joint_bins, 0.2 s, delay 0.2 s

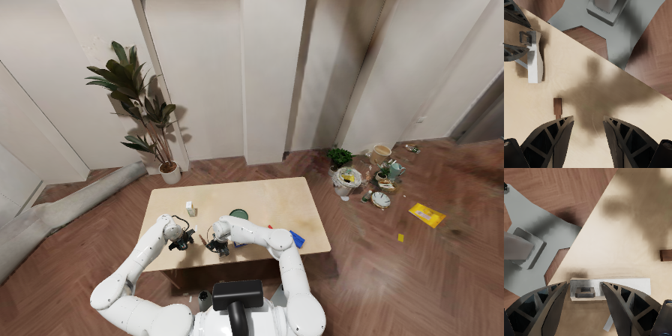R joints -14 -89 -10 -61 17 23 64, 397 127 57, -14 22 -96, 84 55 0, 35. L joints 23 -24 -14 -92 8 -33 -75, 419 292 123, 2 -17 -99, -55 82 -15, 30. Camera -78 -30 1257, 68 -5 -73, -7 -100 0

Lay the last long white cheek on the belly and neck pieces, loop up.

128 128 128 129 128 128 128 110 128 128 128 128 128 128 128 97
